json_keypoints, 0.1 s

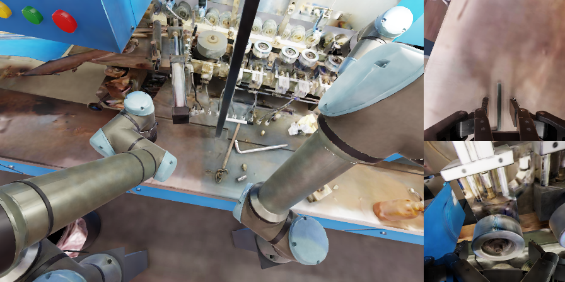R 612 -701 260, 48 -33 -81, 57 82 0, 87. L 421 119 18, 0 9 -100, 100 0 0, 33. Camera 70 1 768, 42 -18 -89, -19 -98 10
{"right": {"points": [554.8, -661.0, 357.9, 581.7, -745.2, 260.5, 642.8, -657.0, 260.4]}, "left": {"points": [421.1, 108.8, 138.0, 447.7, 119.0, 18.4, 394.2, 119.0, 18.5]}}

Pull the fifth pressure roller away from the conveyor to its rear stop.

{"right": {"points": [554.6, -661.0, 357.8, 589.6, -733.8, 260.5, 634.9, -668.3, 260.4]}, "left": {"points": [421.0, 108.5, 138.1, 447.9, 118.9, 18.5, 394.1, 118.9, 18.5]}}
